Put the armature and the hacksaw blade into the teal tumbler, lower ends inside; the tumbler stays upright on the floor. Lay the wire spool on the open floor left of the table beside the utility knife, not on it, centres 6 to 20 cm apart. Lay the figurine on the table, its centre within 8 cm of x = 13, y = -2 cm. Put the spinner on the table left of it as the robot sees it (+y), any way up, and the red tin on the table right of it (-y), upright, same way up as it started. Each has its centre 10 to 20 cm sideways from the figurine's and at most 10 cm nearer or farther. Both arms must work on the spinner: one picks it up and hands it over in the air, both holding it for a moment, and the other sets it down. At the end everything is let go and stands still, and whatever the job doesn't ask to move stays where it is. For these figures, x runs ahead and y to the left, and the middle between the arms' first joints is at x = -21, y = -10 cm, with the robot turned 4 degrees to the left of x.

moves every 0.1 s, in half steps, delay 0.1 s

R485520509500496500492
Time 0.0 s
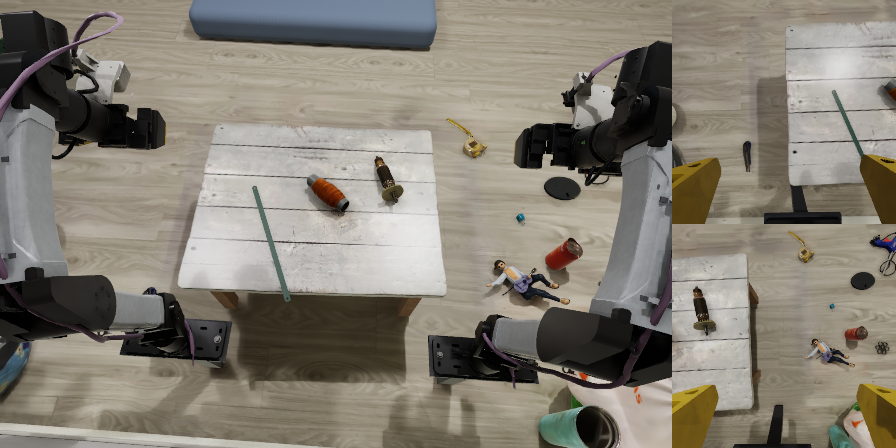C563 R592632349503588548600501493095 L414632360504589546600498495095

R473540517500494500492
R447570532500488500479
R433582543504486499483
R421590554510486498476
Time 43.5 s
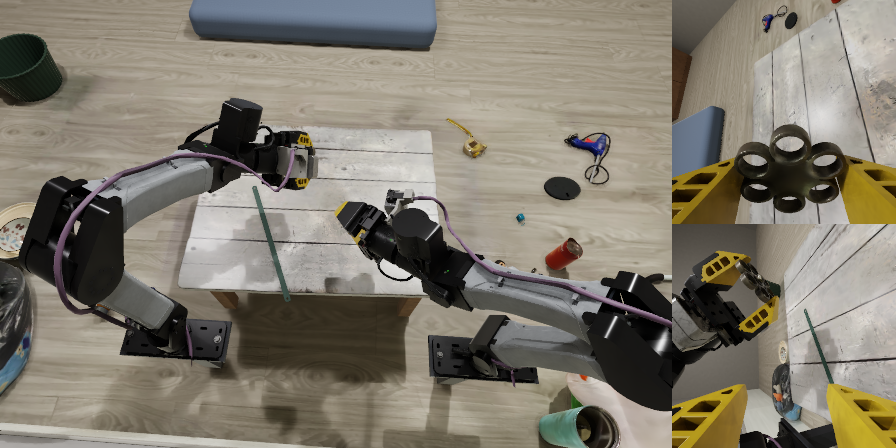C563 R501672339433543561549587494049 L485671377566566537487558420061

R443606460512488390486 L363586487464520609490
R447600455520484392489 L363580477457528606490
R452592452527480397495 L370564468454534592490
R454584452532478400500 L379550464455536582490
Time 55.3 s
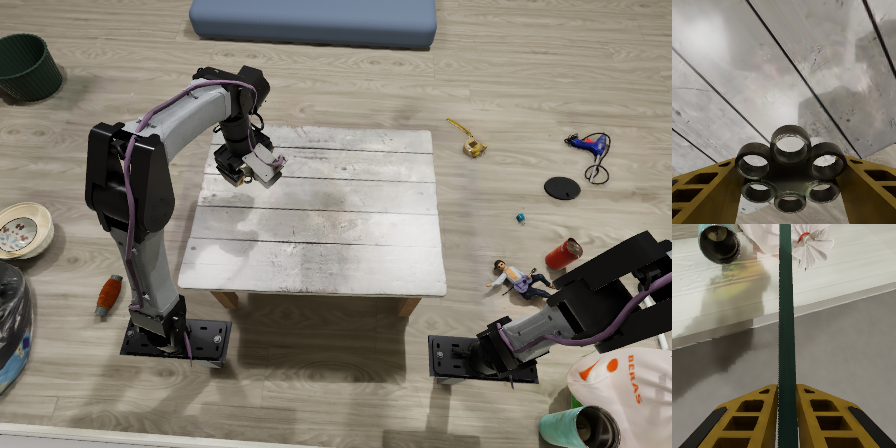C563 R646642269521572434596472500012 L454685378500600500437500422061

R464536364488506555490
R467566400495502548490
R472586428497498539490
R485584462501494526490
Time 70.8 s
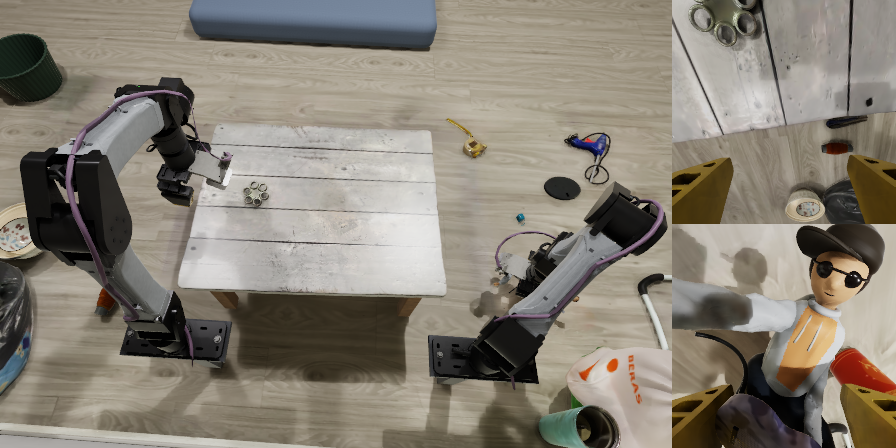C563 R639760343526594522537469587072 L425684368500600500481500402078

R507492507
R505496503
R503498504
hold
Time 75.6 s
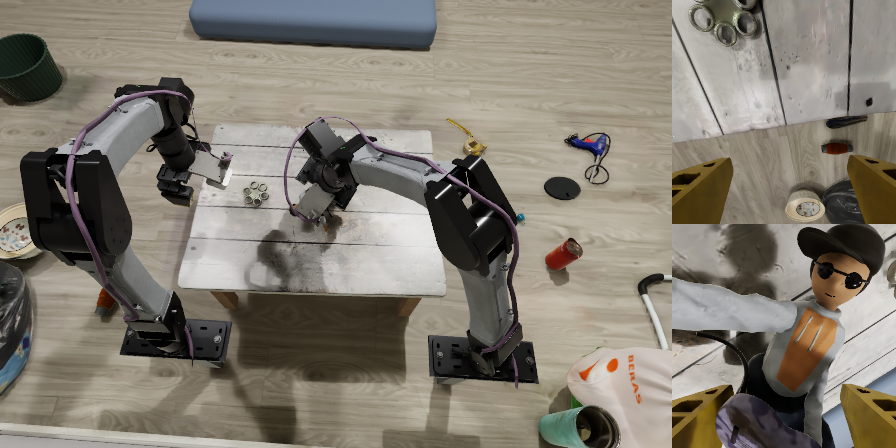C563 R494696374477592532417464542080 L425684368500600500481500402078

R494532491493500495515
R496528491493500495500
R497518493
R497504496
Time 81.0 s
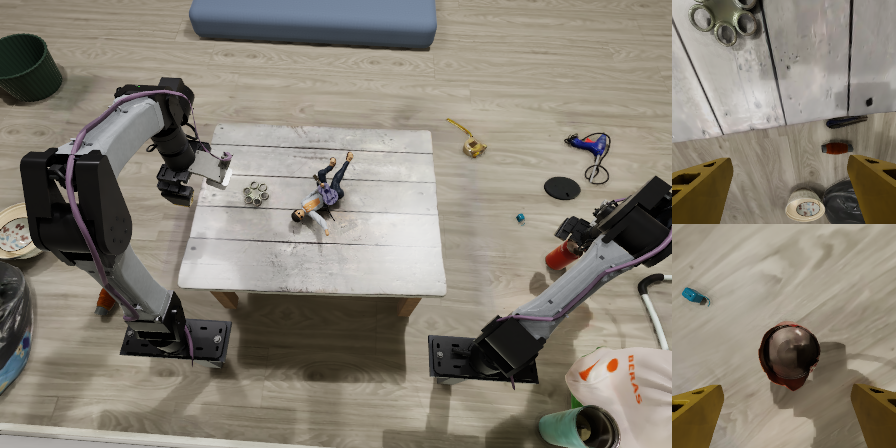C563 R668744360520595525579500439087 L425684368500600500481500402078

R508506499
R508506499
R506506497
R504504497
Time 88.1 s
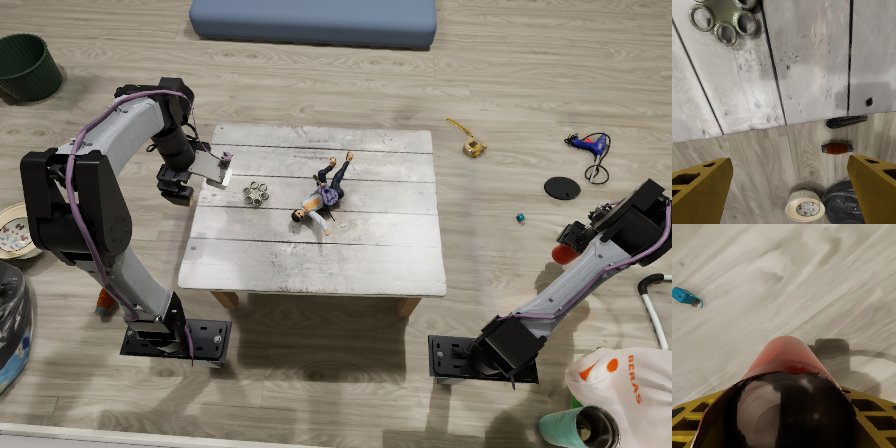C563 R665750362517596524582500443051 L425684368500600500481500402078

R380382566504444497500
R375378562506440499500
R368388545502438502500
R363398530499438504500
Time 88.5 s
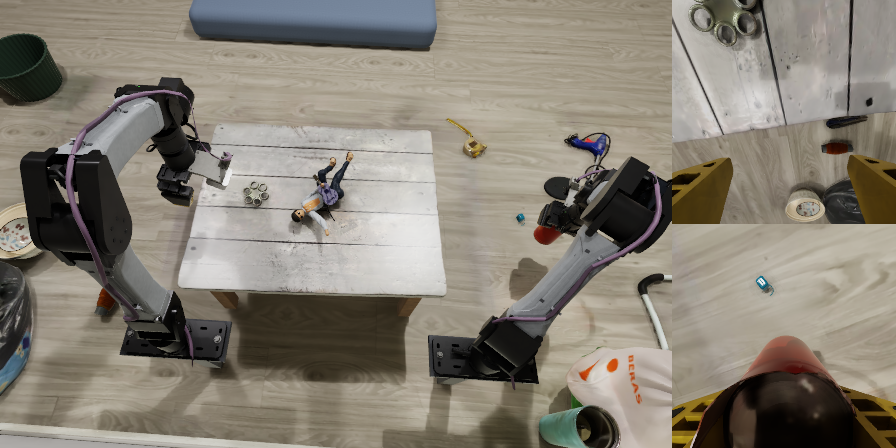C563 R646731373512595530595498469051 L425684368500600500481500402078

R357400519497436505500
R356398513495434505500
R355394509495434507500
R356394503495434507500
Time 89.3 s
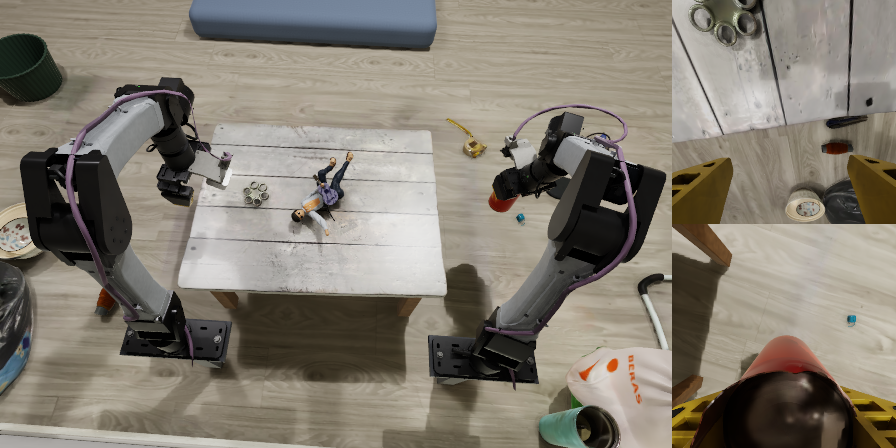C563 R602698378492596527594498535051 L425684368500600500481500402078

R349398490498422509500
R342410483498420509500
R333434477496414509500
R328452474496410509500
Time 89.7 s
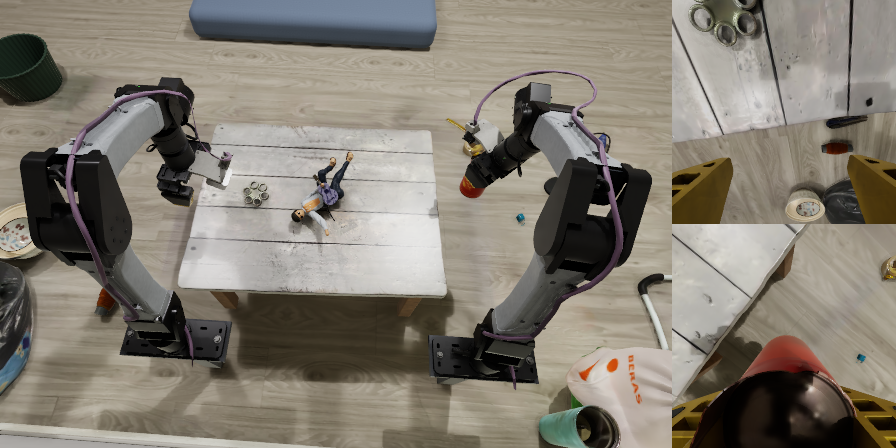C563 R578685379481596522572498569051 L425684368500600500481500402078

R327468470496410509500
R329480467496410511500
R343492465496416511500
R354504463494422511500
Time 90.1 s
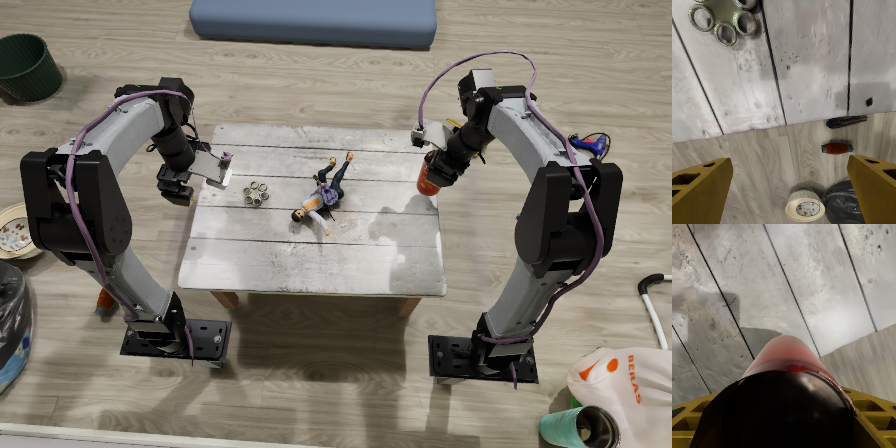C563 R551680375472595512533498594051 L425684368500600500481500402078

R383510463494436509500
R402508468494446509500
R434516476493462507500
R456524482493474507500
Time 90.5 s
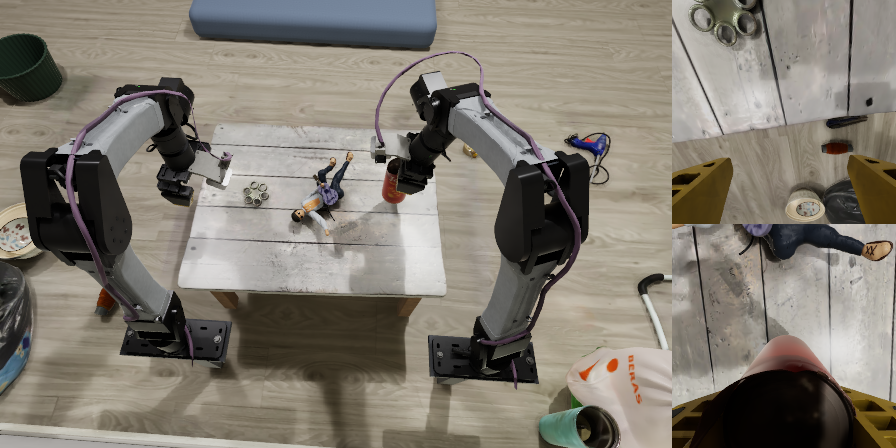C563 R534681371469595503504498600051 L425684368500600500481500402078

R475538486493486507500
R484548491493492507500
R486554492493494505500
R487552494493496505500
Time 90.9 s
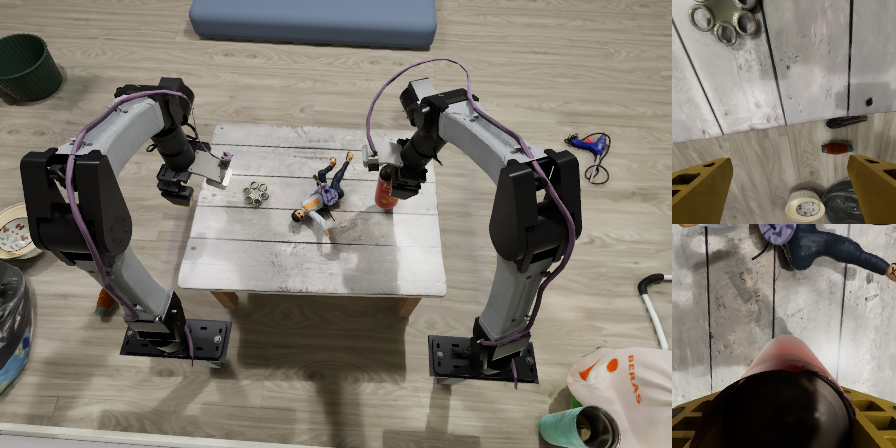C563 R533686370469595500499499600051 L425684368500600500481500402078

R485542497495496507500
R487536494495496507500
R487528494495496507500
R487524494493496505500
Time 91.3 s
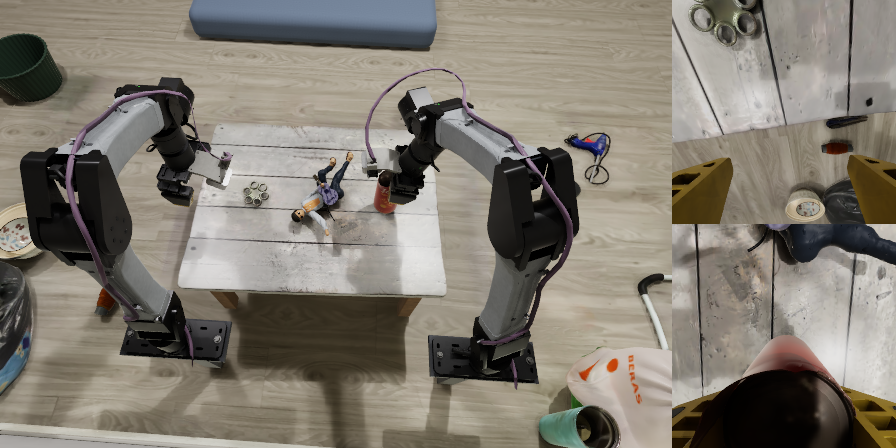C563 R533690370468595501499498600051 L425684368500600500481500402078

R486520492493496505500
R488518490491496506500
R488514490493496505500
R488514490491496506500
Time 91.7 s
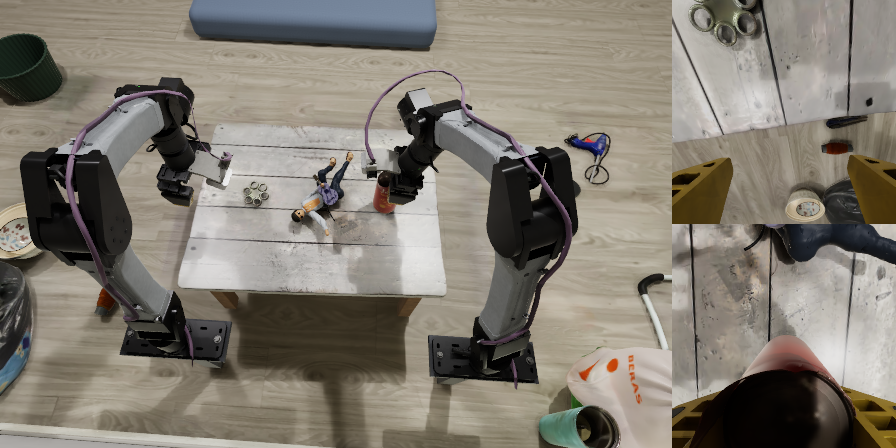C563 R533691371468595502499498600051 L425684368500600500481500402078

R488514488491496506524
R490512490493496505524
R492506491494498503515
R497502494
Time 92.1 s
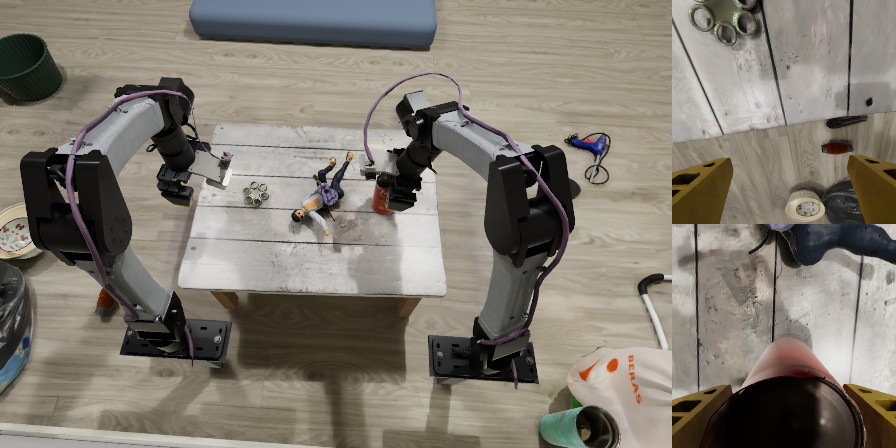C563 R531692370466594499497501600074 L425684368500600500481500402078

R499502496
hold
R504488499
R506476501
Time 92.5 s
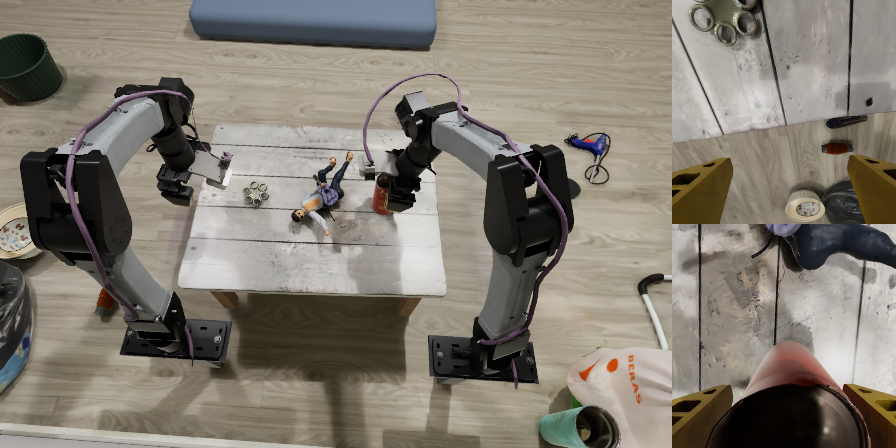C563 R531692369465594498497501600074 L425684368500600500481500402078

R510452500
R511428506
R515402505
R516384501
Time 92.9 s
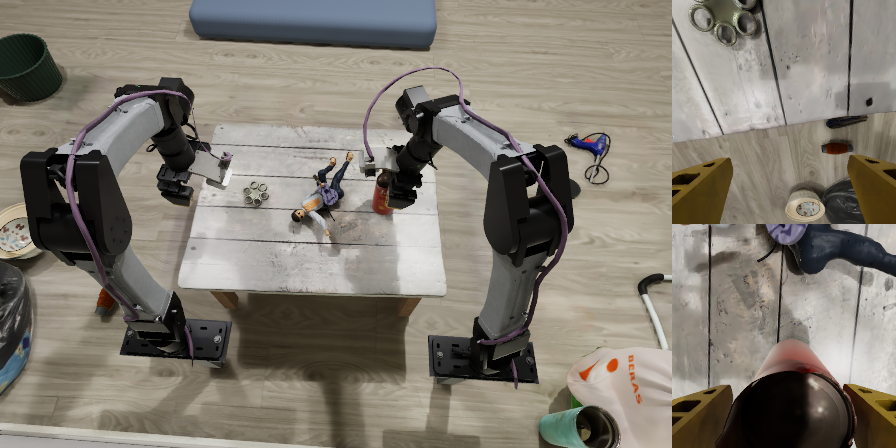C563 R531686370466594496496502600074 L425684368500600500481500402078

R522382496
R524386489
R523412483
R519434482
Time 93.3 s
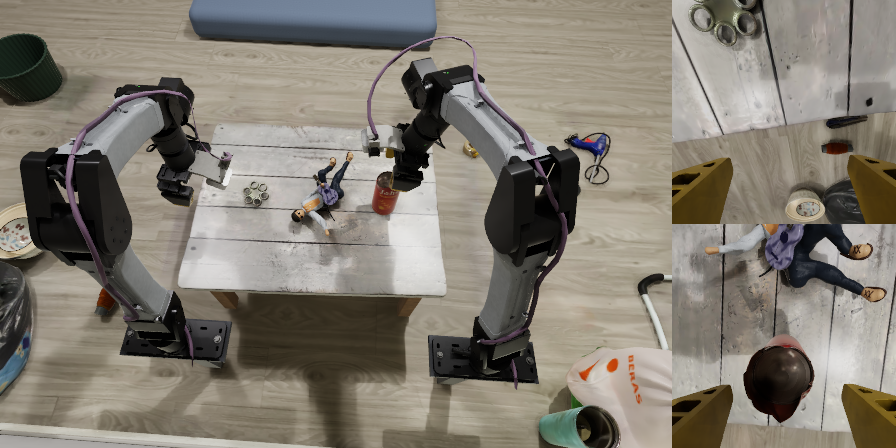C563 R532672371465594498496501600074 L425684368500600500481500402078

R517458484
R514466489
R513470495
R510470500506502501500
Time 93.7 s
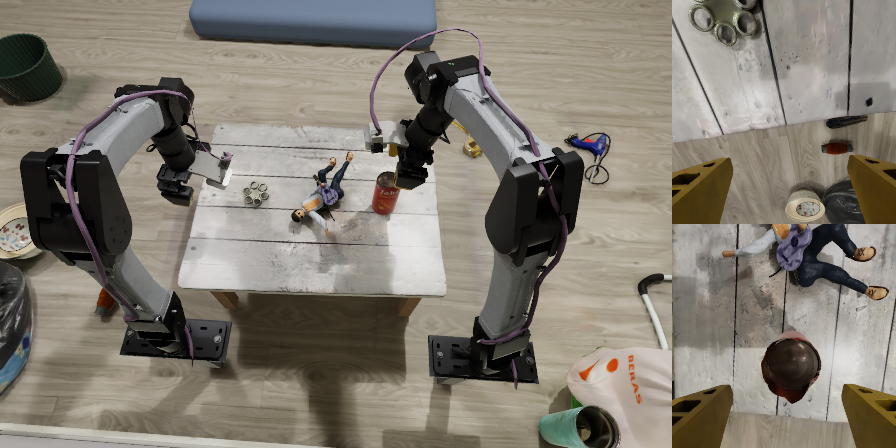C563 R533670369466594494496505600074 L425684368500600500481500402078

R511470504509502502500
R509470504509502502500
R509472504509502502500
R504478501506502501500
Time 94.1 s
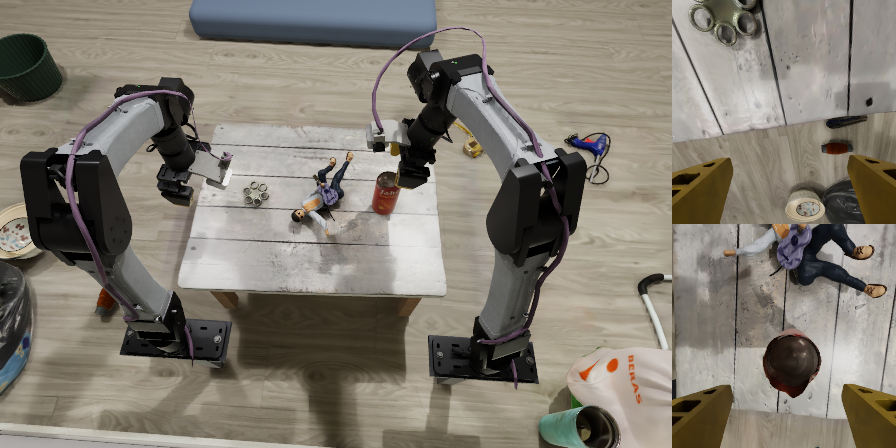C563 R534668369466594496496503600074 L425684368500600500481500402078

R502488500
hold
R500506500
R500506502
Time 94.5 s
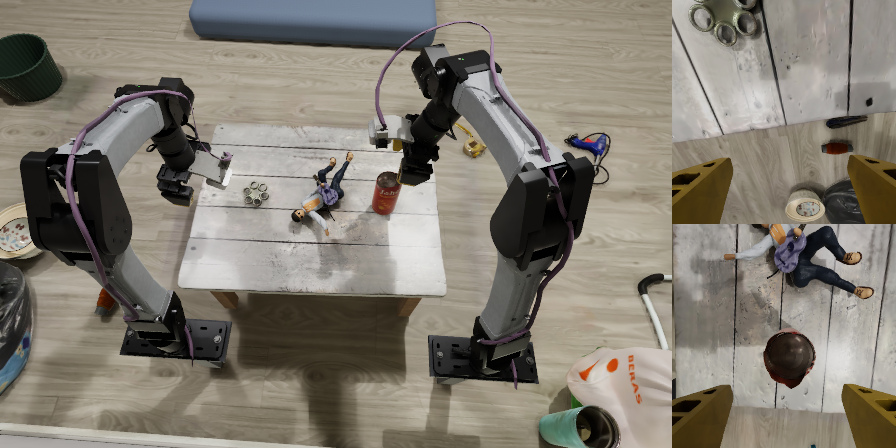C563 R534666369465594498496501600074 L425684368500600500481500402078

R500506500
R500506502
R500506502
R500506500
R500506502
R500506502
R500506500
R500506500
R500506502
R500506500
R500504500
R500504500
R502504500
R502504502
R500504502
R500504500
hold
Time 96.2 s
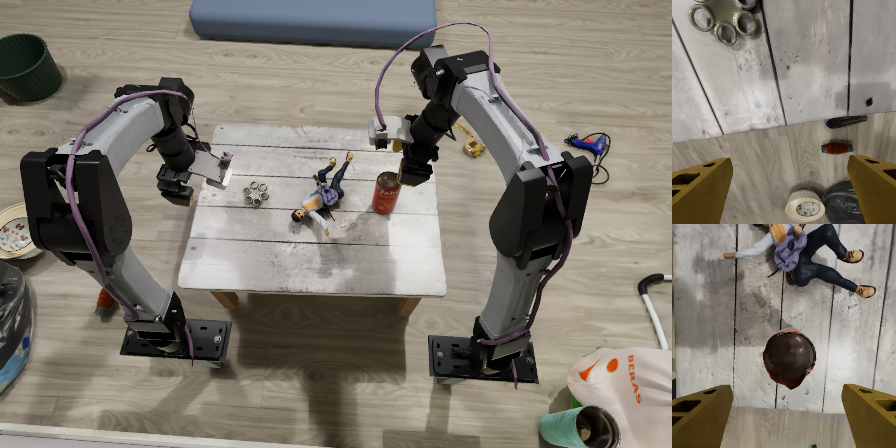C563 R534666369466594497497501600074 L425684368500600500481500402078

done
